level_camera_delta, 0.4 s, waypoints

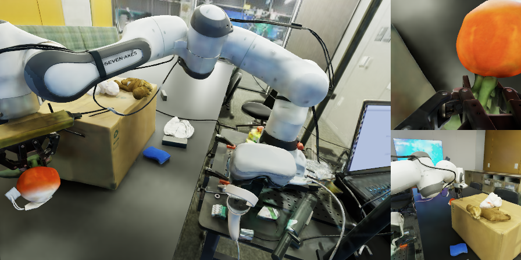R -364 401 387, 3 100 1, -58 2 -81, 29. Camera 566, 8 49 87, 99 -15 0

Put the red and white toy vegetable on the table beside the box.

R498568484499513503471
